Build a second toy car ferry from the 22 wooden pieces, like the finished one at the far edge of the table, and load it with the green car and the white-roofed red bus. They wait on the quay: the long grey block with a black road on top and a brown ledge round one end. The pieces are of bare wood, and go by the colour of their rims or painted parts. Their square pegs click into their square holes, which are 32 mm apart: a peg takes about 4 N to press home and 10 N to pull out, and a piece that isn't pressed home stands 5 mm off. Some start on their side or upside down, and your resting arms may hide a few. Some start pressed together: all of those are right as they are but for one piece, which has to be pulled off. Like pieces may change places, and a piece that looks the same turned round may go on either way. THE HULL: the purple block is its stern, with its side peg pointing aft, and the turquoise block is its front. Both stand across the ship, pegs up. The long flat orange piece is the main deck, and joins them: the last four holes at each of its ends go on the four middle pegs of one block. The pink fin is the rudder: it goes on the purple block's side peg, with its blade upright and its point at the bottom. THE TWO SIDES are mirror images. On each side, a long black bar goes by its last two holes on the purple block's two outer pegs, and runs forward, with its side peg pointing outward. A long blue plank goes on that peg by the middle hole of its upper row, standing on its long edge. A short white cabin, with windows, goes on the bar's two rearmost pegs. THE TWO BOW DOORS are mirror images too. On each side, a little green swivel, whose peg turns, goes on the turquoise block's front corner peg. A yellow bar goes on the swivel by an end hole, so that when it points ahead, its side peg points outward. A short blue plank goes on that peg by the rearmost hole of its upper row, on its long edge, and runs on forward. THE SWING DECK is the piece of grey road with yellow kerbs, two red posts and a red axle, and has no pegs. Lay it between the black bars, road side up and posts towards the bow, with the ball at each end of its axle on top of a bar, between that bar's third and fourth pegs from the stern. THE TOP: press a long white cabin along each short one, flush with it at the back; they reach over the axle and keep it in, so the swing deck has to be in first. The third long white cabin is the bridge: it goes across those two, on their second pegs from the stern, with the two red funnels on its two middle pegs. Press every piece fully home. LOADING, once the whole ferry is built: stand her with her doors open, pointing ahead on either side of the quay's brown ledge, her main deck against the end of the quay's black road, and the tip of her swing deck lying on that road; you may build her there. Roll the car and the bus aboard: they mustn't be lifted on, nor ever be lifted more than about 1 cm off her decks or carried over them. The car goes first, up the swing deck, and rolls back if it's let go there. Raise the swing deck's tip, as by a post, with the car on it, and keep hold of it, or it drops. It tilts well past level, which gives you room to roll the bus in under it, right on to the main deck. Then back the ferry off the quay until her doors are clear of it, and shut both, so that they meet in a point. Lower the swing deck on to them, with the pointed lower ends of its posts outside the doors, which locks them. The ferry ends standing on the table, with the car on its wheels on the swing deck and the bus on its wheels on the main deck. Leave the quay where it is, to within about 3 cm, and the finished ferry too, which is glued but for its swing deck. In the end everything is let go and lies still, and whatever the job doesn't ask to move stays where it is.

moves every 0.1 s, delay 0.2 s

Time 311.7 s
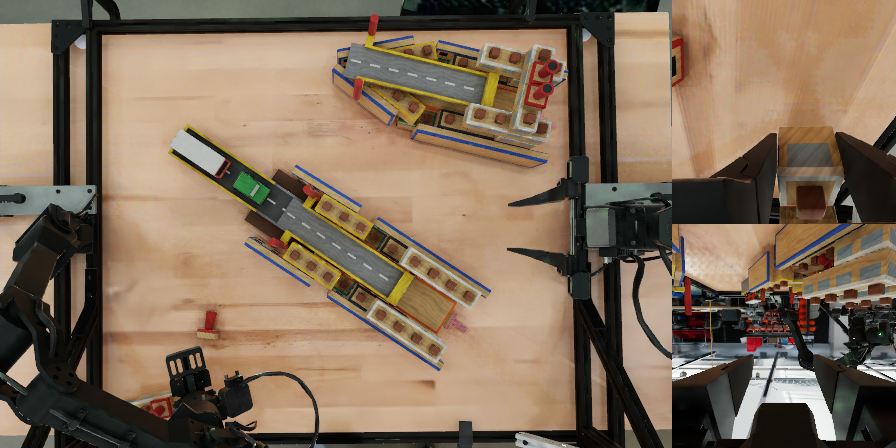C589 R563662253406534500500500400054 L449698185471595491533502406032

L551478532502465489490
L547477536502465490490
L545476539501465490490
L542475542501465490490
L539473544500465491490
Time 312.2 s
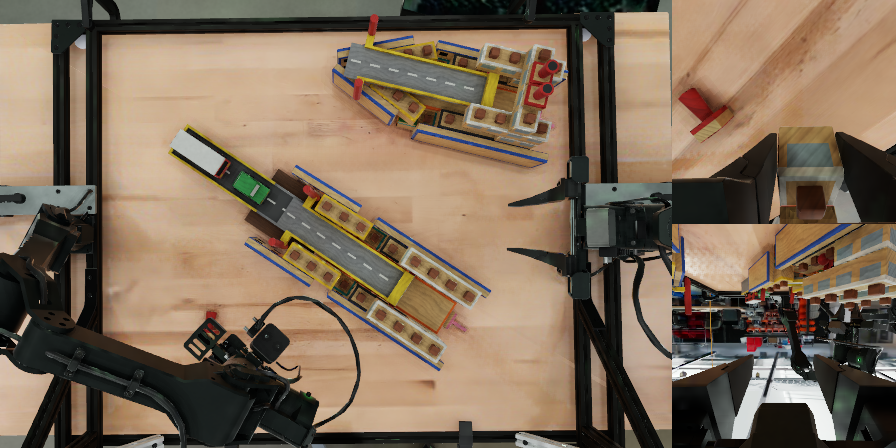C589 R563662253406534500500500400054 L473687202495599486581496442032

L535473547500465491490
L532473549500465490490
L528472552499466490490
L525471553498466490490
L521471555498466490490
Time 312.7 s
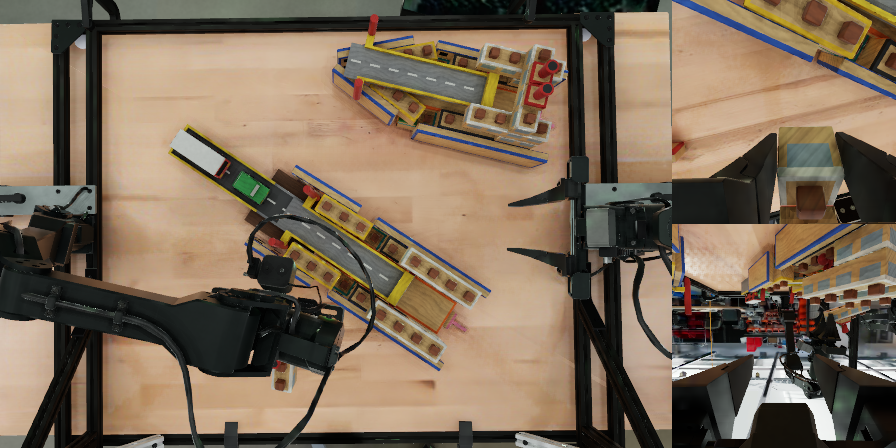C589 R563662253406534500500500400054 L490675226519598492598481498032

L517470555498466490490
L513469555498467489490
L510469556498467488490
R498492504499504493506 L508473557497467488490
R495483509497508486506 L508476559497466487490
